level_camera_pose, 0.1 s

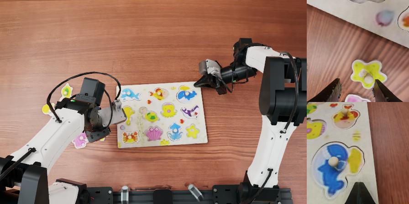R 146 859 363, -83 55 -7, -4 8 100, 0. L -183 837 207, 2 100 10, 42 8 -90, 36. Camera 880, -1 94 33, 100 1 0
R536715341417555493496508600000 L454709302502600510542508410036

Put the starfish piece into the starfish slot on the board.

R538721338423563489496513599000 L454709301502599510540508409036
